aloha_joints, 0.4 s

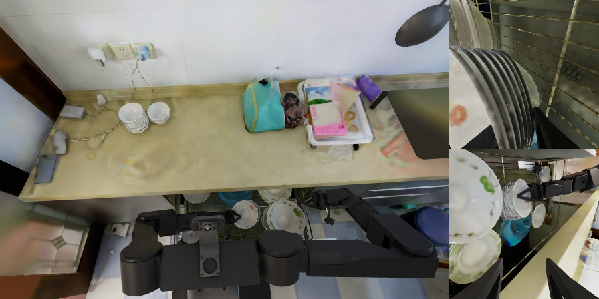R joints -39 97 83 -95 45 -32 -58, 215 -413 3, 4 78 -62, 4 62 78, 45. L joints 28 -16 -92 85 -63 -17 1, 221 -117 -258, 10 -79 -61, -5 61 -79, 28. Camera -11 -49 1021, 46 -2 -89, -7 -100 -1
[0.487, -0.287, -1.612, 1.480, -1.100, -0.296, 0.024, 0.28, -0.678, 1.686, 1.446, -1.664, 0.792, -0.559, -1.020, 0.45]

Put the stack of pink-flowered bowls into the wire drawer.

[0.484, -0.289, -1.615, 1.480, -1.094, -0.304, 0.029, 0.00, -0.678, 1.686, 1.446, -1.664, 0.792, -0.559, -1.020, 0.46]
